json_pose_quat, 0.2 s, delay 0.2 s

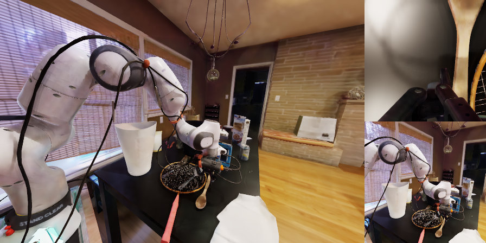R 579 -236 49, -2 1 -100, -32 95 1, 42. Camera 87 -524 510, 70 69 -21, 70 -71 1
{"arm": {"position": [0.579, -0.236, 0.049], "rotation": [0.007, 0.163, -0.987, -0.005], "gripper": 0.042}}

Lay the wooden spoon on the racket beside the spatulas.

{"arm": {"position": [0.546, -0.248, 0.025], "rotation": [0.002, 0.166, -0.986, -0.001], "gripper": 0.028}}
